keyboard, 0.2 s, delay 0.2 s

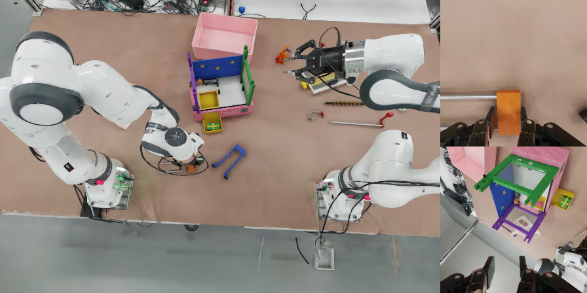R 233 665 517, -82 51 25, 10 56 -82, 32. L -130 1071 270, 3 100 -3, 100 -3 8, 29. Camera 1090, 1 95 32, 100 -1 0

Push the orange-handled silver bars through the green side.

R> x1 L> r12 w1 x29
